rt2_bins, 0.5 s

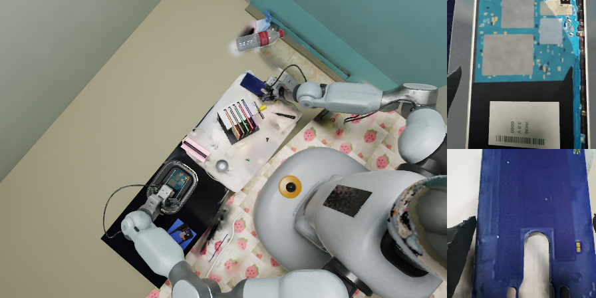R 477 -291 14, 63 7 -77, 10 -100 -2, 74. L 500 328 16, 4 -50 -86, -100 -8 0, 91. Camera 347 147 1286, 7 -8 -99, -78 -63 0

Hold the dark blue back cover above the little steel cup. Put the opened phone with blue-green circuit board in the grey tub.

0 133 135 175 132 131 146 163 128 128 128 128 128 128 1
